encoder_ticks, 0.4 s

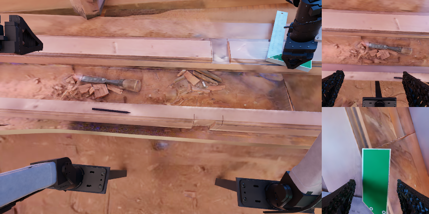R joints 1 127 123 -92 21 113, 401 -360 143, -11 -36 -93, -94 35 -3, 65. L joints 13 78 99 -85 7 10, 274 352 308, 46 -2 -89, 0 -100 2, 94. Camera 46 12 569, 36 7 -93, 8 -100 -4
2065,3495,3446,997,2292,3332,65,2191,2930,3171,1085,2129,2166,94

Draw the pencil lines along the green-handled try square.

2055,3422,3438,992,2276,3246,72,2191,2930,3171,1085,2129,2166,94
